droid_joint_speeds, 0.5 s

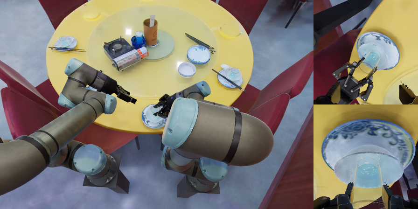R joints 76 -96 147 -126 -47 -110, 317 -2 87, -2 71 -70, -100 -3 1, 45. L joints 76 -109 142 -140 -134 27, 314 116 209, 2 -71 -70, 75 48 -46, 87. Camera -181 -21 979, 52 2 -86, 5 -100 1

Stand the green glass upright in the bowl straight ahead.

[0.00, 0.08, 0.03, -0.11, 0.00, 0.00, 0.94, 0.00, 0.00, 0.00, 0.00, 0.00, 0.00, 0.00]
